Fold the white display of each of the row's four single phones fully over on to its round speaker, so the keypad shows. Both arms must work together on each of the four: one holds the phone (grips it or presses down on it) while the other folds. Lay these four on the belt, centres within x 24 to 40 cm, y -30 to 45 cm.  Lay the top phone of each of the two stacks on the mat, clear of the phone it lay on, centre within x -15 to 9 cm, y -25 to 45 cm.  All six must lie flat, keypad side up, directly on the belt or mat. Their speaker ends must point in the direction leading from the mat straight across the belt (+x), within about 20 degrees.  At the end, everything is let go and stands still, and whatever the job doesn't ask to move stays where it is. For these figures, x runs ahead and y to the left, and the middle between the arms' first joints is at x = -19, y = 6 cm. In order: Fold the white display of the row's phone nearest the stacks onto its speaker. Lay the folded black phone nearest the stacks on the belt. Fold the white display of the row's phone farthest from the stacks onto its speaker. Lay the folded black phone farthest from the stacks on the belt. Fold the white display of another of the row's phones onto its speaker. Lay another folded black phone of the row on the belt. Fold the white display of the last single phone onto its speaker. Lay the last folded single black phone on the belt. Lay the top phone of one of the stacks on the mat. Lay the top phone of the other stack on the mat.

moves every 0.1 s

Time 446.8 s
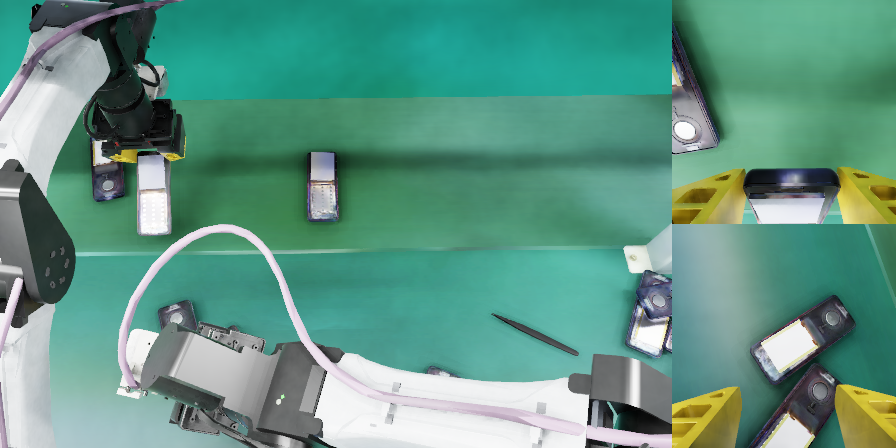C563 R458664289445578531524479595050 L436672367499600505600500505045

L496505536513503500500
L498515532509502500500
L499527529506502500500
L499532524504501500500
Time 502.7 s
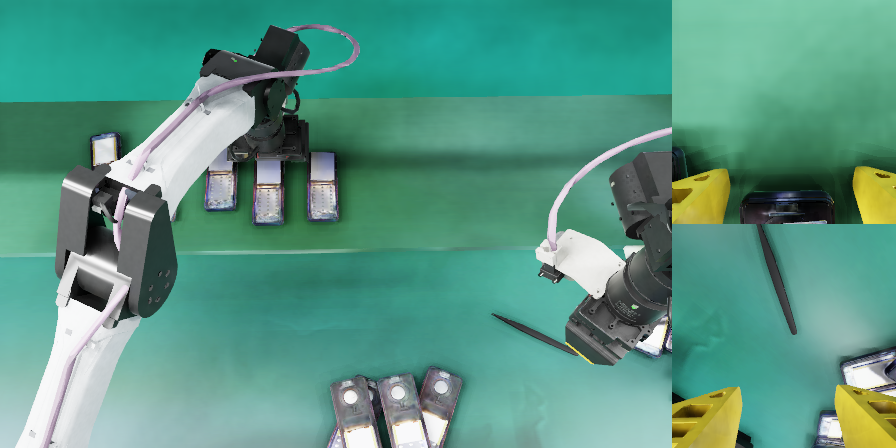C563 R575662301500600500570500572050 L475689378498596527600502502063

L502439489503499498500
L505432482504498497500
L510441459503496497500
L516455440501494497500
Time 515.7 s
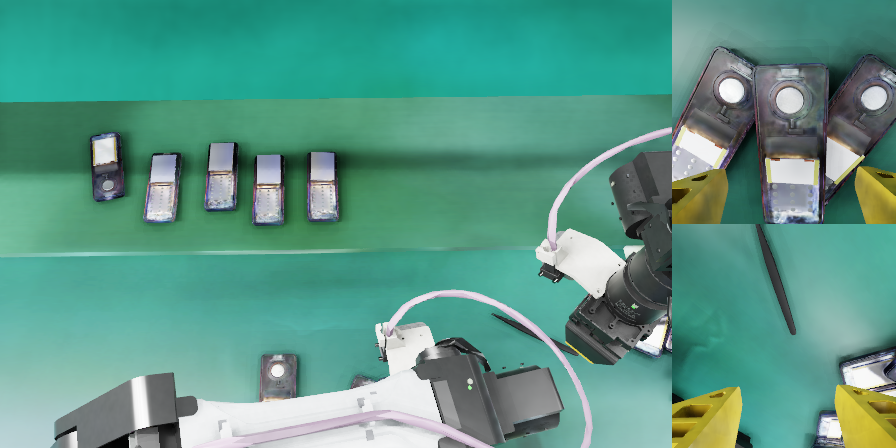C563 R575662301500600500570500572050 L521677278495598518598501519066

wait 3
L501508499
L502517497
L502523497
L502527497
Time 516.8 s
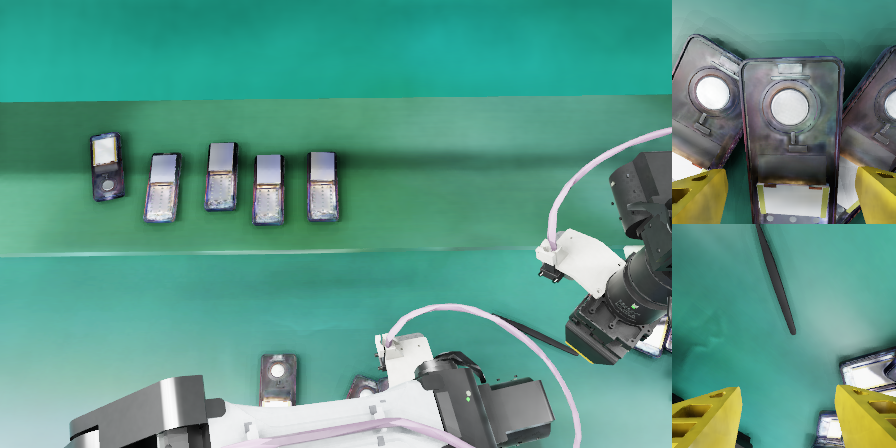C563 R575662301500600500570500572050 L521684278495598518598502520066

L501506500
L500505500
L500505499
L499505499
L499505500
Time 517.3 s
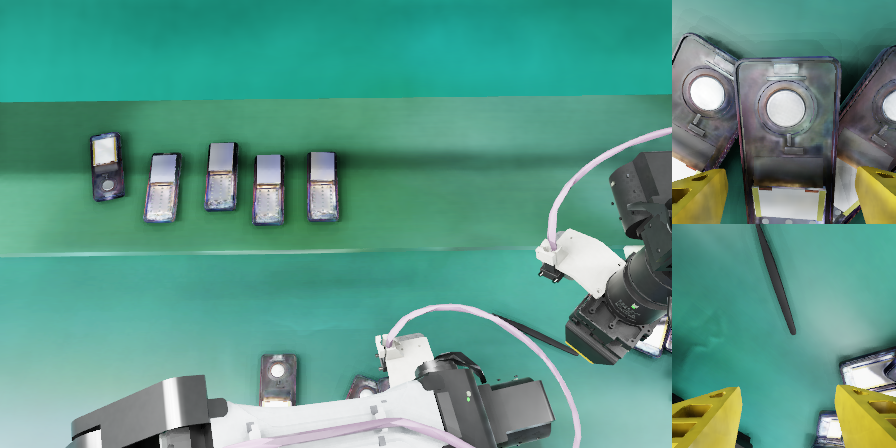C563 R575662301500600500570500572050 L522685278495598518598501520066

L499504499
L499502500
hold
hold
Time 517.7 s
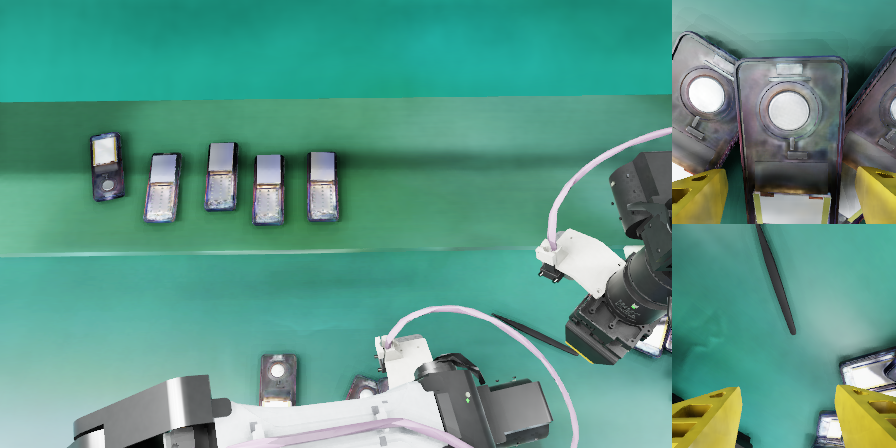C563 R575662301500600500570500572050 L521686278495598518598502520066

hold
hold
L500499500500500500464
L500499500500500500464
L500499500500500500480
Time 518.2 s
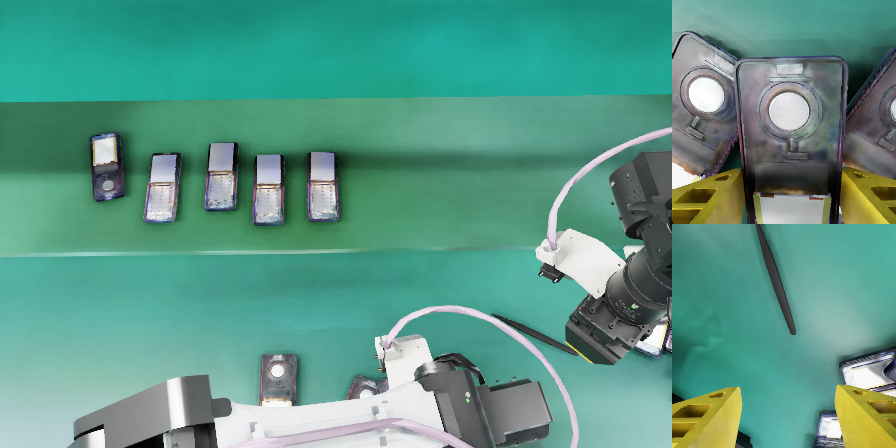C563 R575662301500600500570500572050 L521686278495598518598501520046

L500499500500500500485
L500499500500500500485
L500499500500500500485
L500483500
L500467500
L487464504500501500490
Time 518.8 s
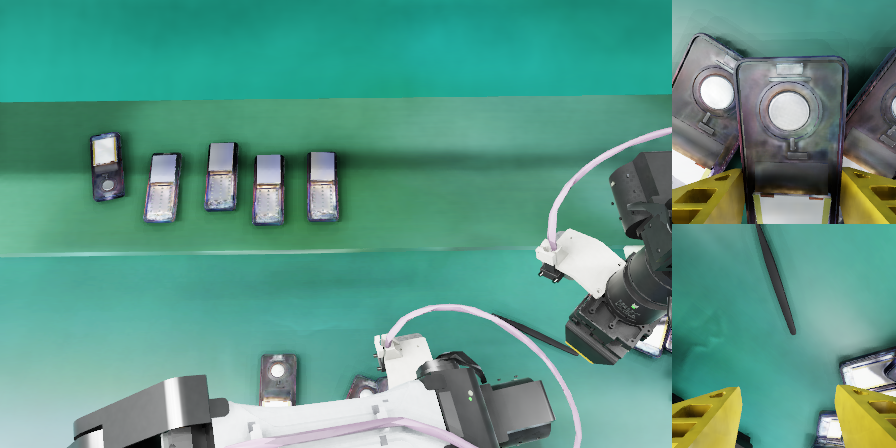C563 R575662301500600500570500572050 L521684278493598518598503520046

L475465508500503498490
L473473507500503499490
L468479511500504498490
L468486514501504497490
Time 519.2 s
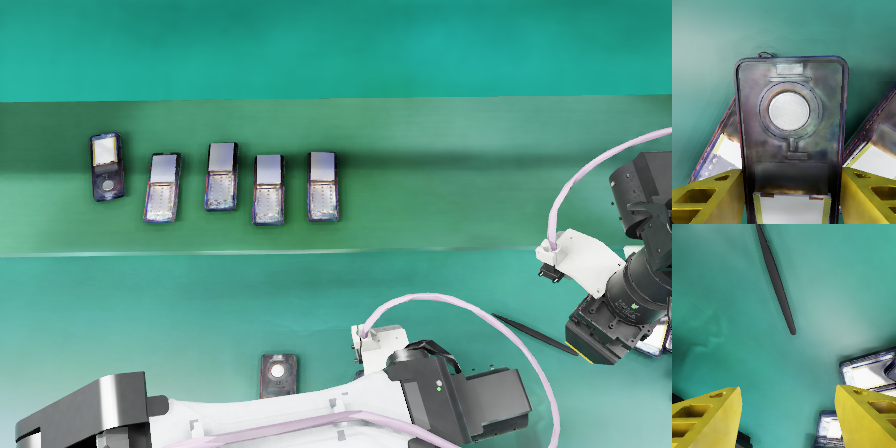C563 R575662301500600500570500572050 L512678278492598517598504518046

L460491515500504498490
L475489513501504496490
L479488514501505494490
L477490514502505494490
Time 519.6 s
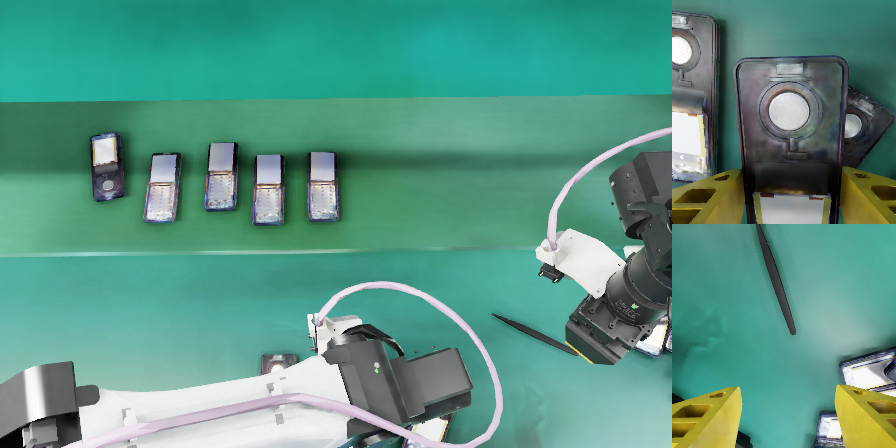C563 R575662301500600500570500572050 L500678281491598517598506516046

L466492515501505495490
L477490513501504495490
L478490514501505494490
L477492514501506494490
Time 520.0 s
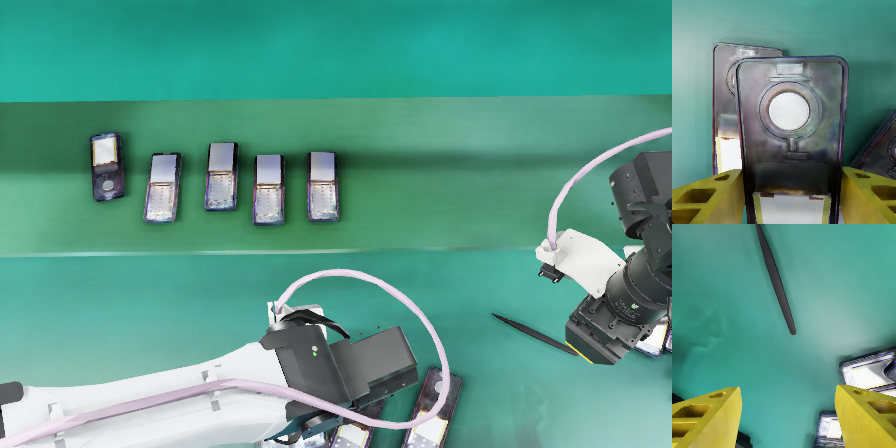C563 R575662301500600500570500572050 L489678285492598517599505514046

L466494515501506495490
L476492512501505495490
L478492512501506495490
L477494512501506495490
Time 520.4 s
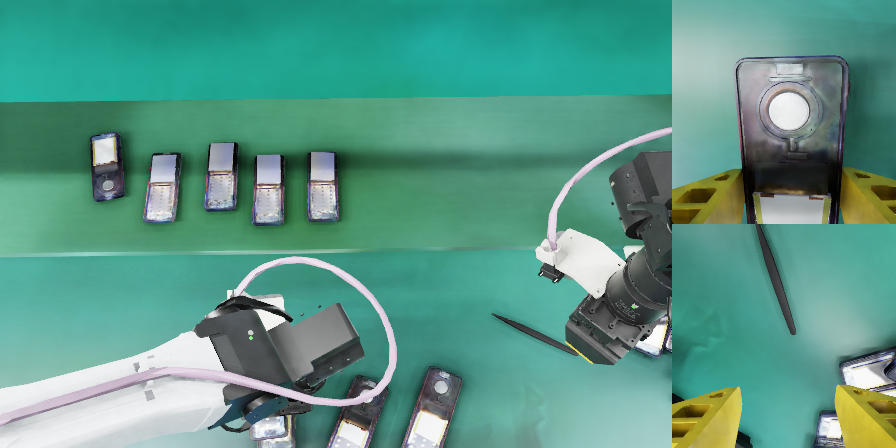C563 R575662301500600500570500572050 L477678288493598517599505512046

L466496514501506496490
L476494511501506496490
L478498511502507495490
L479502512501507495490
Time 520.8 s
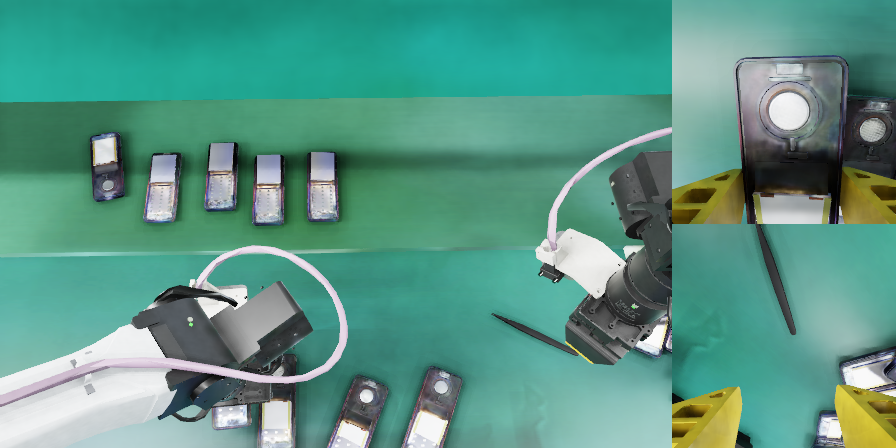C563 R575662301500600500570500572050 L466679291494598517599505510046

L474506512501506496490
L483502511502506496490
L495505509502508495490
L501508507503507495490
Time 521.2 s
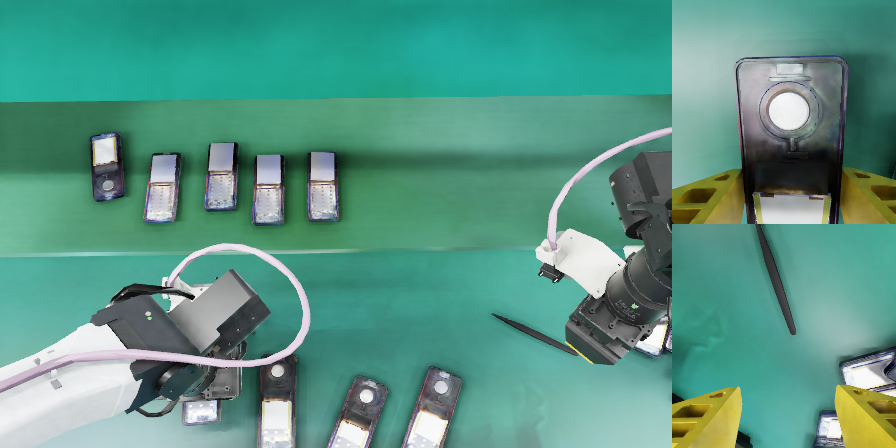C563 R575662301500600500570500572050 L459682292493599516600505507046

L503510507502506495490
L503509507502505495490
L505507508503504495490
L506507507502503495490
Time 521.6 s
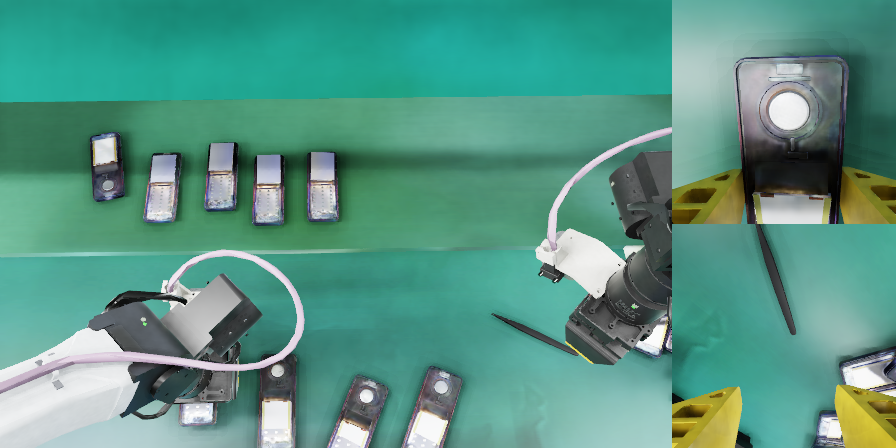C563 R575662301500600500570500572050 L457685292495599516600504504046

L506507506502502496490
L506507506502501496490
L505507505502501496490
L505504505502501496521
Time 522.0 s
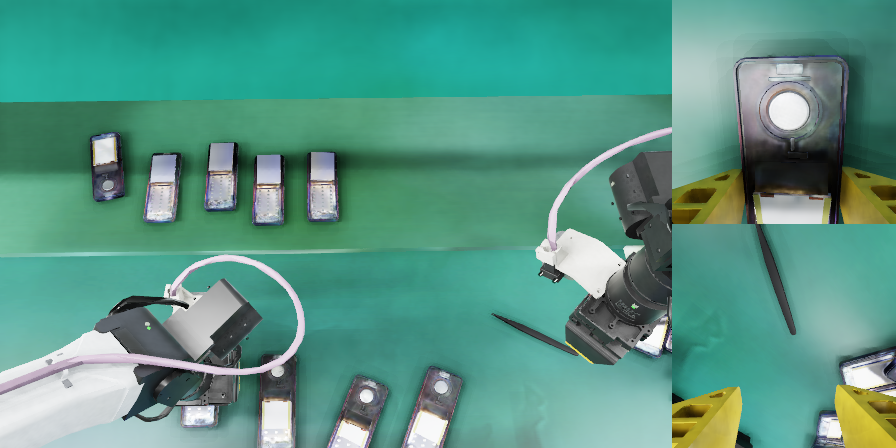C563 R575662301500600500570500572050 L457688292495599516600504503047

L506501506502501496521
L506499506501501497516
L505499505501501497500
L504499504501501497500
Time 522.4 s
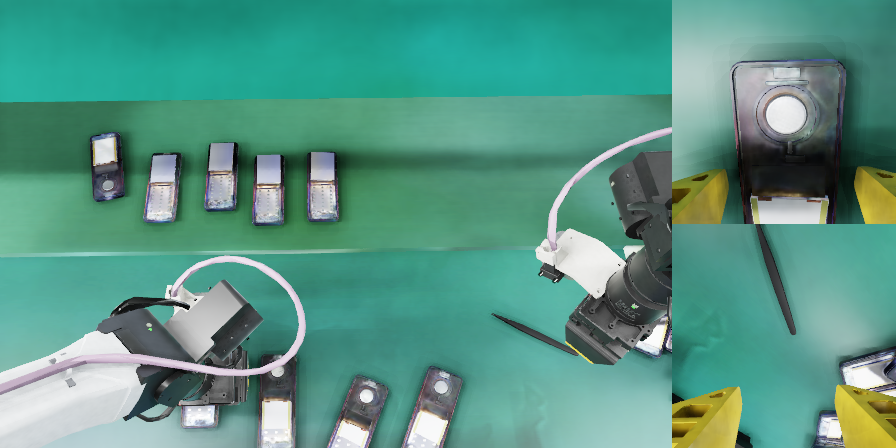C563 R575662301500600500570500572050 L458689292496598517600504503065

L505498505501501497500
L504498504501501497500
L503498503
L503498502
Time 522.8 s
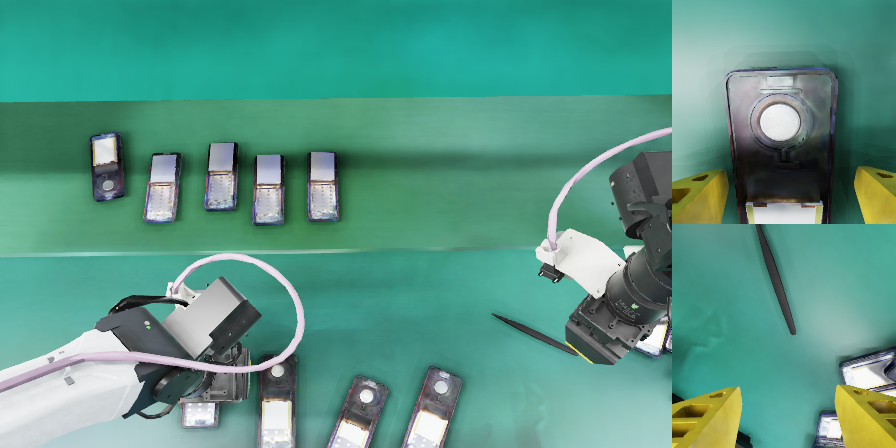C563 R575662301500600500570500572050 L458689293498598517600502502065

L502498501
L501498501
L501498501
L501498501
L501498501
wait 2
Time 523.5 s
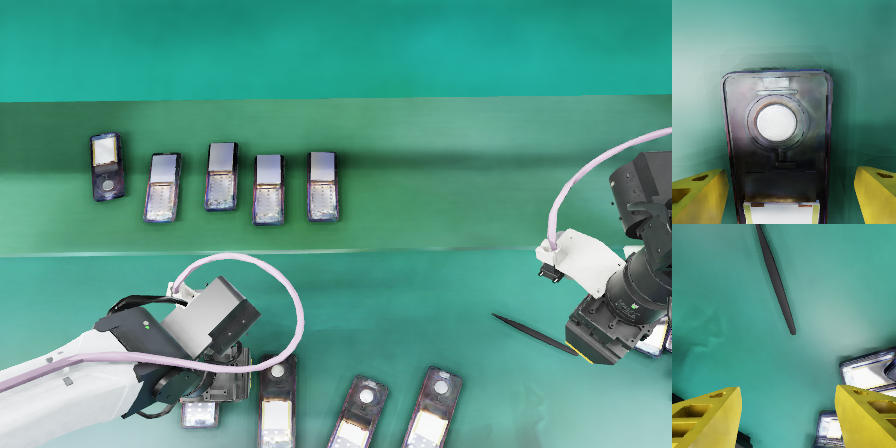C563 R575662301500600500570500572050 L459689293498598517600501502065

hold
hold
L500479500
L500458500
L497444501
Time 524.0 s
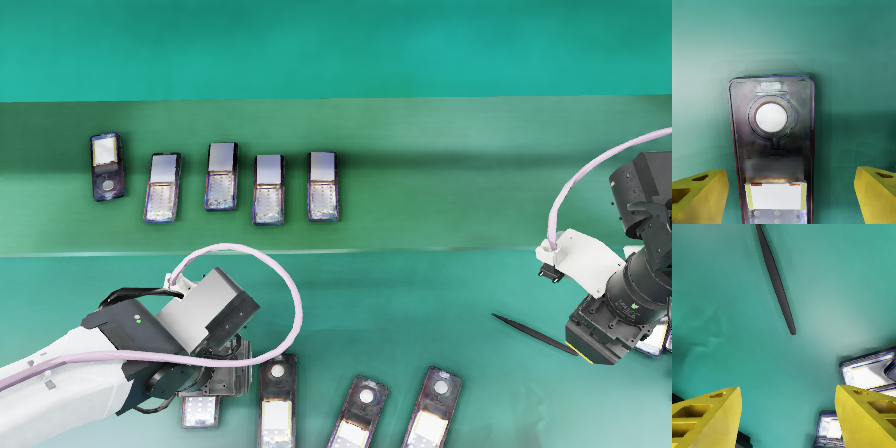C563 R575662301500600500570500572050 L460681295501598520600498502065

L489444498
L464457494496500505500
L444466492494500507500
L431474492493502506500
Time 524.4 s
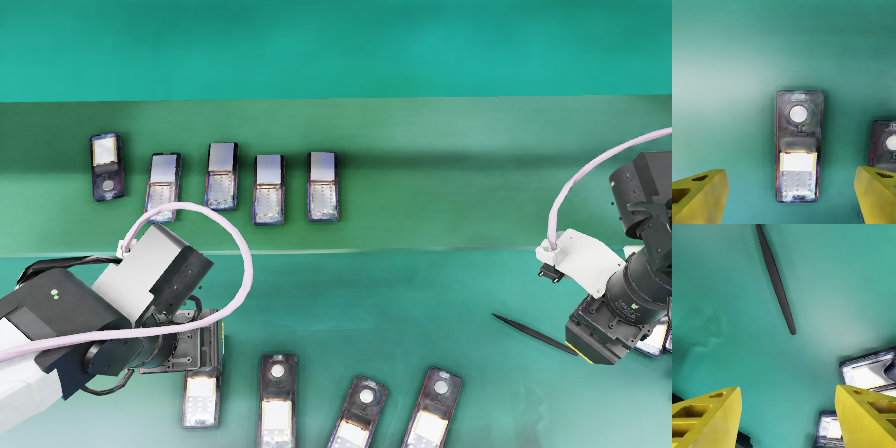C563 R575662301500600500570500572050 L451664298501597523600497507065

L430478494494504505500
L441483495494507504500
L452487495495510503500
L475493495495511501500
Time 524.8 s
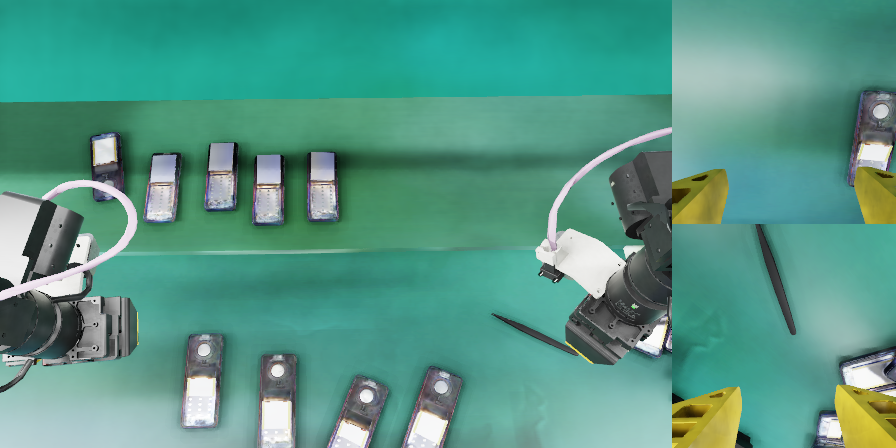C563 R575662301500600500570500572050 L430658298497598520599501511065

L490497495497510500500
L501499496498509500500
L504499498499506499500
L503500499499504500500
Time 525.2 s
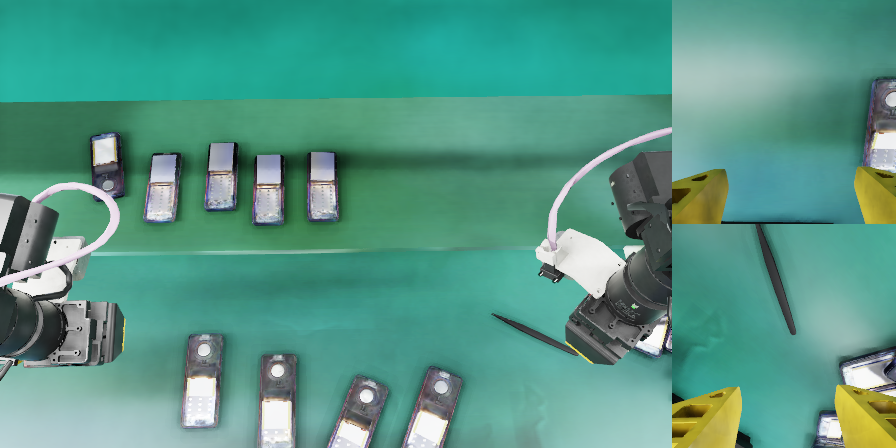C563 R575662301500600500570500572050 L428658297498598518600501504065

L503500500
L502500500
hold
hold
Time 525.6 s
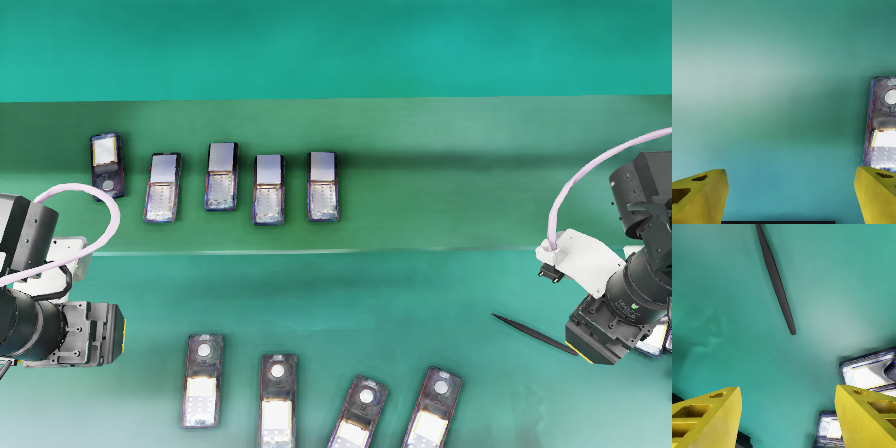C563 R575662301500600500570500572050 L428658297499598518600501503065

hold
hold
hold
hold
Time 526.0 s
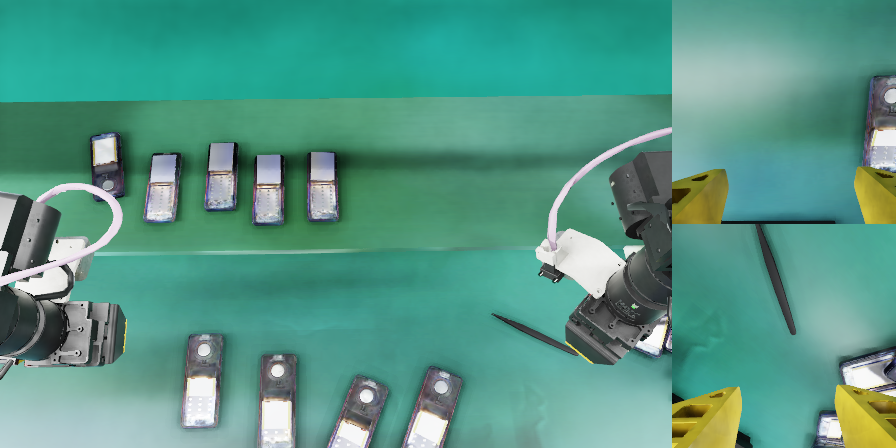C563 R575662301500600500570500572050 L429658297499598518600501502065

hold
hold
hold
hold
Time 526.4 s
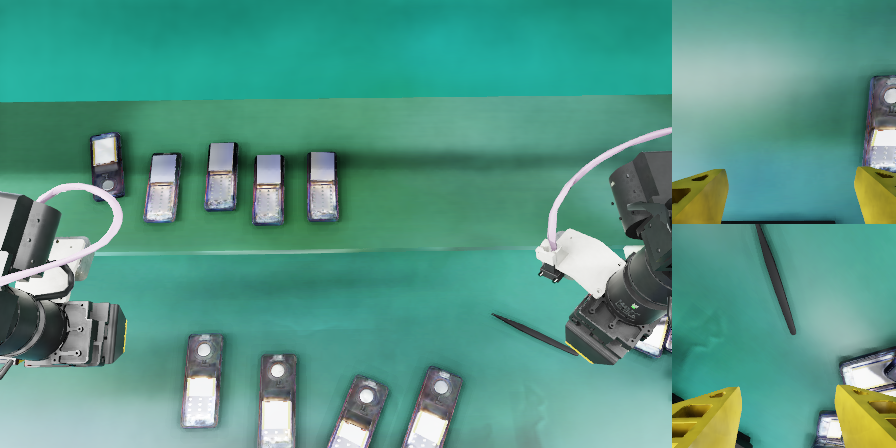C563 R575662301500600500570500572050 L429658297499598518600501502065

hold
hold
hold
hold
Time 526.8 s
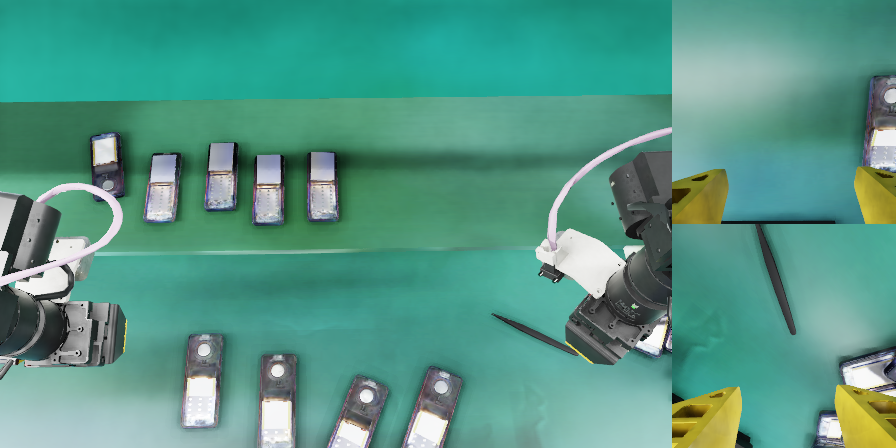C563 R575662301500600500570500572050 L429658297499598518600501502065

hold
hold
hold
hold
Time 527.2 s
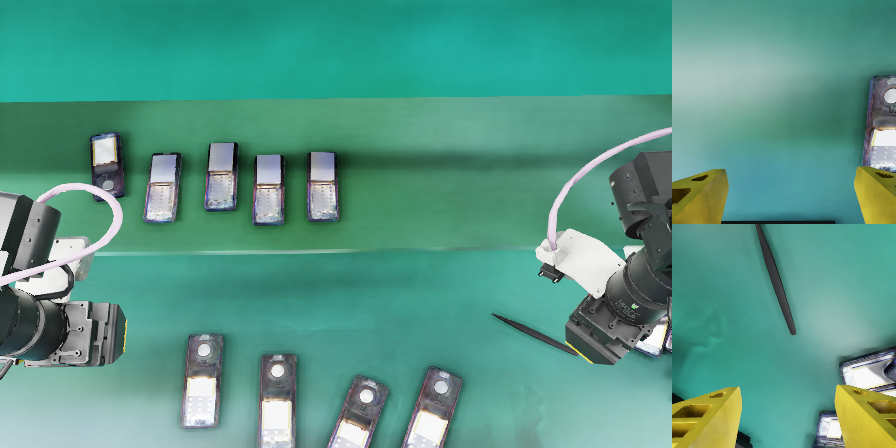C563 R575662301500600500570500572050 L429658297499598518600501502065

done
